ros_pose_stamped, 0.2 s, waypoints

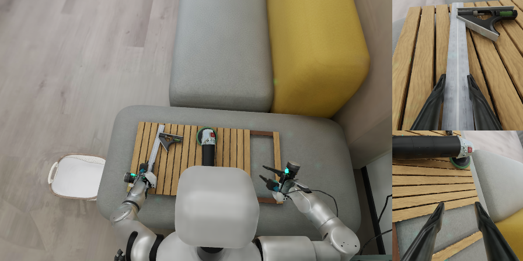R 273 -209 208, 60 64 -49, 76 -25 60, 34. L 345 234 32, 92 -14 -36, -15 -99 -1, 25. Camera -22 45 1125, 44 0 -90, 4 -100 2
right_pose: {position: {x: 0.2732, y: -0.2090, z: 0.2078}, orientation: {x: -0.608, y: -0.611, z: -0.506, w: 0.016}}
right_gripper: {position: 0.0345}
left_pose: {position: {x: 0.3448, y: 0.2336, z: 0.0317}, orientation: {x: 0.821, y: -0.065, z: 0.565, w: 0.040}}
left_gripper: {position: 0.0249}

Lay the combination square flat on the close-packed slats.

right_pose: {position: {x: 0.2732, y: -0.2088, z: 0.2079}, orientation: {x: -0.608, y: -0.611, z: -0.506, w: 0.016}}
right_gripper: {position: 0.0342}
left_pose: {position: {x: 0.3439, y: 0.2322, z: 0.0272}, orientation: {x: 0.831, y: -0.070, z: 0.551, w: 0.039}}
left_gripper: {position: 0.0000}
